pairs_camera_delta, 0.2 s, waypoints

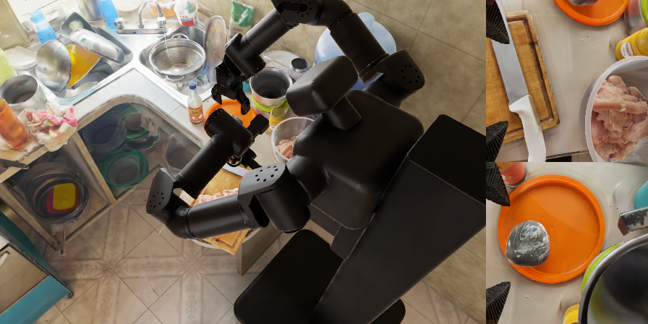R -44 -190 1500, 2 54 84, 84 44 -30, 95. L 22 14 1369, 19 29 94, 73 60 -34, 95. Camera 1222, 0 -57 -82

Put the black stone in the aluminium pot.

R: position x=-1 y=-1 z=+0 rotation rx=+0.2 ry=-0.2 rz=-0.3 | L: position x=-20 y=+51 z=-43 rotation rx=-8.8 ry=-0.6 rz=+13.4
